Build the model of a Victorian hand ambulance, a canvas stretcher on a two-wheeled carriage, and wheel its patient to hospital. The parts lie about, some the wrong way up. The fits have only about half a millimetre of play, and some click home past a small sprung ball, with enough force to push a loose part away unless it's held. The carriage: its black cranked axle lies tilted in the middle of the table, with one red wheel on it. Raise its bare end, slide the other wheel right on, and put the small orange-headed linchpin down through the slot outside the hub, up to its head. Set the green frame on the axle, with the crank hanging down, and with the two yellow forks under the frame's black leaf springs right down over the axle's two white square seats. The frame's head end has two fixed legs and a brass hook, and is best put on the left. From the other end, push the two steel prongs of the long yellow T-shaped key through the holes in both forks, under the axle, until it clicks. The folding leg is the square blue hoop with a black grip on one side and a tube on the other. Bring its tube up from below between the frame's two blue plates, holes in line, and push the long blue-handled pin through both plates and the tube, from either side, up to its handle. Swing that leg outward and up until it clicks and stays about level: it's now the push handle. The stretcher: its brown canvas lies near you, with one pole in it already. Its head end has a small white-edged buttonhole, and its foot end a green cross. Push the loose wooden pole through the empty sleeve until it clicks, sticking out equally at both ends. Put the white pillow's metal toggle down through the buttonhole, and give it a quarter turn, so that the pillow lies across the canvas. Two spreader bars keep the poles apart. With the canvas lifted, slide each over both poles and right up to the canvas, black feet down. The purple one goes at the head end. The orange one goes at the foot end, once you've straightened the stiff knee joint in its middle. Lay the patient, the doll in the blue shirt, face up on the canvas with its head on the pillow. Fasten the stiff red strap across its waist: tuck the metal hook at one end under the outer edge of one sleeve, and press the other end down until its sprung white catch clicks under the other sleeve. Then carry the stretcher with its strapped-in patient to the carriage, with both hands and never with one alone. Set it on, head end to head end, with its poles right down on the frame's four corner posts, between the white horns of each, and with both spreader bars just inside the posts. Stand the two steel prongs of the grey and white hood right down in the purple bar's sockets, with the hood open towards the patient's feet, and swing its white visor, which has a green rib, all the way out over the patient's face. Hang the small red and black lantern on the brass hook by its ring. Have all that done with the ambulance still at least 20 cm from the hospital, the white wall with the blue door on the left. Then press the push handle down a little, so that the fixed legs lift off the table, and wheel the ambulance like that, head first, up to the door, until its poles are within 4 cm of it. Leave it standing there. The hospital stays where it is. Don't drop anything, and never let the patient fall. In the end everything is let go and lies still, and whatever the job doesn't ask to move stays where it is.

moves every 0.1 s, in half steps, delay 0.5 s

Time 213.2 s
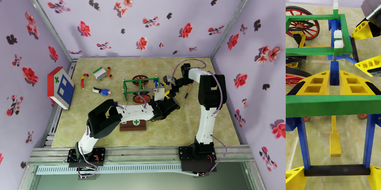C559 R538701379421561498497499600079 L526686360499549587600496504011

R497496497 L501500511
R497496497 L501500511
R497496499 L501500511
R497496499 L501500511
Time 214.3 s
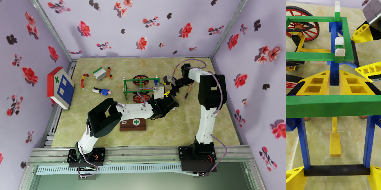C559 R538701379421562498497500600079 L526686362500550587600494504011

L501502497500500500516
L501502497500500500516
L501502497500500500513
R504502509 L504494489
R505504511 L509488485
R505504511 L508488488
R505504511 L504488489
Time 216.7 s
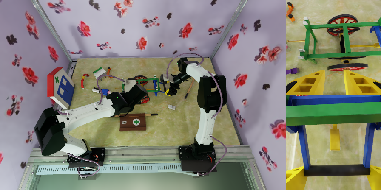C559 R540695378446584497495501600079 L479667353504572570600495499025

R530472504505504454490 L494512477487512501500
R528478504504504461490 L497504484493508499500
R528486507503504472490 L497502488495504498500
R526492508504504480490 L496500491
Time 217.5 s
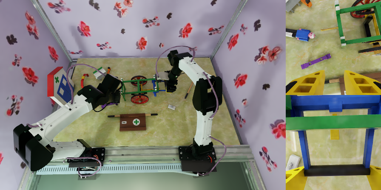C559 R541688378478597499495500600079 L464667348505583555599501489025

R516498510503502492490 L499504498
R511500510502500495490
R506502508 L498504501
R503504505
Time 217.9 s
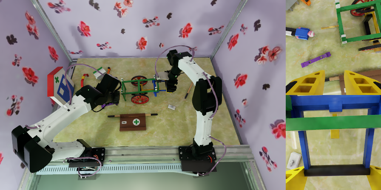C559 R542688378480598499495500600079 L464667348506584554599500489025

R500506504
R498506505
R498504505
R498504505
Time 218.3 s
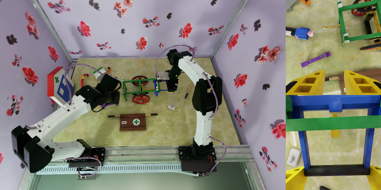C559 R543687378484599500496500600079 L464667347506584554599500489025

R497504503
R499504503
R499504503
R499504503
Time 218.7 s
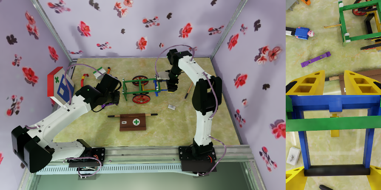C559 R543687378484599500495500600079 L464667347506584554599500489025

R499504503
R499502503
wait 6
R497502499500500500515 L507512486502516499513
R497502499500502500515 L512524474505532497513
R499502498500502500514 L523538454508558494507
R503502497 L538532445516576486500
R504504494 L551528443519590480500
R504502494 L558530445521598479500
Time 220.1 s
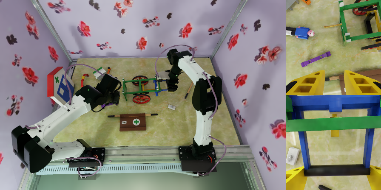C559 R543687379484599500495500600079 L464668347506584553599501488031

R508476494 L564530444520602477500
R513450494 L567528440522604477500
R521426493501512497500 L568526438522606477500
R531412490502526499500 L567524434523608474500
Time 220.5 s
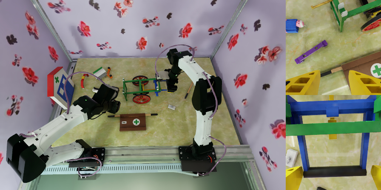C559 R543687379483598501495498600092 L463679336520585548592500461038

R545424479503550501500 L565522435523606474500
R553422476507570506500 L561524432523602474500
R556426474514584507500 L555518442520588476500
R554438484519592509500 L546510452516572477500
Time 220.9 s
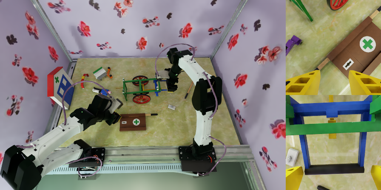C559 R542683381482598503496496600092 L468690326545582535566496425038

R551460496524594509500 L536494472515548480500
R552474507526598508500 L528486485511532482500
R554484512528598507500 L522484490507520486500
R555486519529600506500 L518484492503514488500
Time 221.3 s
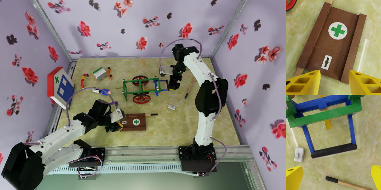C559 R550674376481598508529498596092 L474699315562577511522496403038

R558492522531600505500 L516486492501510488500
R559498523534602506500 L515488493499508489500
R561508523534602506500 L513490494498506492500
R564512523536604506500 L507494497499504494500
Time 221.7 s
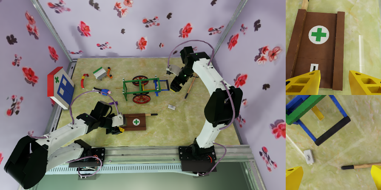C559 R557675372485597520568495573092 L476699313567574506509501400038

R565520527537604505500 L505496497
R565526527539604504500
R565536527539602504500
R566542529538602502500
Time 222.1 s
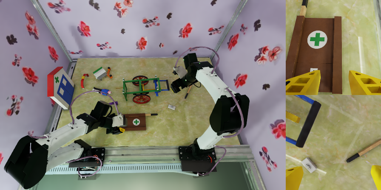C559 R563680370493595529591495540092 L477698313569572505506501400038

R559536532538588500500
R553534535535574499500
R541518532527552496500
R532502527522534494500
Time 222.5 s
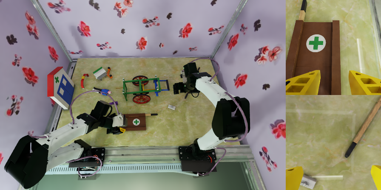C559 R570691368507594534600495495092 L478697313571571504505501400038

R523486527519520493500
R521484521516512492500
R520488515512510492500
R519488513511508491500
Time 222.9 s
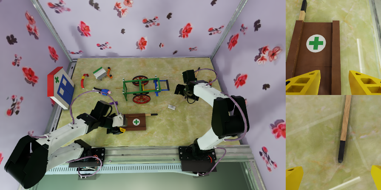C559 R575700369518591538592499460092 L478697313571571504505501400038

R517488512509506491500
R512490508506504493500
R508492503
R503496501
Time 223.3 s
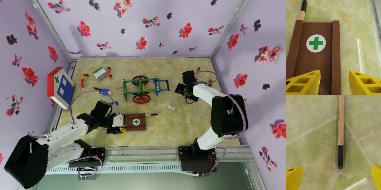C559 R576700371520589541589501454092 L478697313571571504505501400038

hold
hold
hold
hold
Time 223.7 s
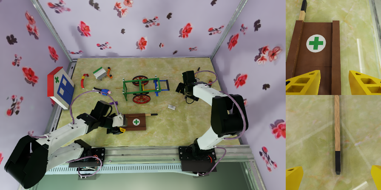C559 R578699372524587543588499452092 L478697313571571504505501400038

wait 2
R505516511501500502460 L514518498
R510532517501500502460 L527530496
R513544523501500502460 L534538497
R511552519496498502478 L534530506
R505548515496496502487 L532518516506496499500
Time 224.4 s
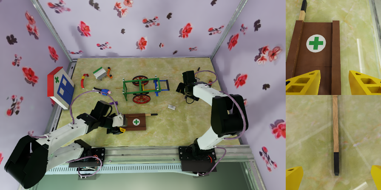C559 R579699372525587543588499452083 L478697313571571504505501400038

R502538514498494501500 L528512518507496497500
R500532513498494501500 L523510516507496497500
R500532509496494502500 L517510514505496497500
R500534509495494503500 L517510512
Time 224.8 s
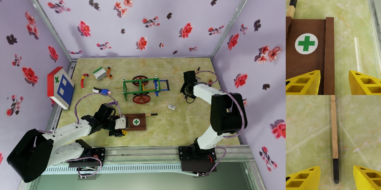C559 R581703375526586544586500449033 L482704310569572500503498400038

R500534509495494503500 L518510511
R498534510495494503500 L518510510
R495528509497492503500 L515508509
R494520507497492503500 L509504509
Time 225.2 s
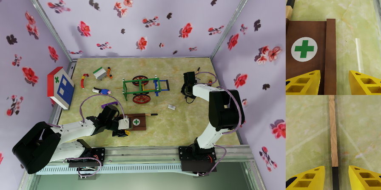C559 R582705377526586544586500449032 L485706311570571502504499400038

R494516507497494503500 L506502508
R495518503496494502500 L503502505
R494518501496494502500 L502504504
R494518501496494502500 L502504504
